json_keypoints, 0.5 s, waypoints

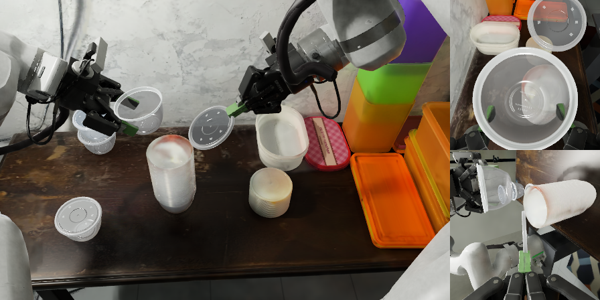R 382 -36 310, -20 84 -50, 8 -49 -87, 1. L 415 167 269, 5 -78 -63, -100 -8 2, 78. Camera -189 15 829, 67 -4 -74, -6 -100 1
{"right": {"points": [406.1, -137.7, 369.1, 381.0, -31.2, 318.8, 382.6, -41.6, 300.3]}, "left": {"points": [408.8, 260.5, 344.1, 365.9, 163.3, 269.8, 463.9, 171.4, 267.5]}}

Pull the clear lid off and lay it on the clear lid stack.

{"right": {"points": [388.0, -195.6, 322.6, 365.3, -88.7, 272.2, 367.3, -98.3, 254.8]}, "left": {"points": [407.3, 228.5, 335.4, 362.2, 139.1, 261.6, 426.5, 130.4, 261.5]}}
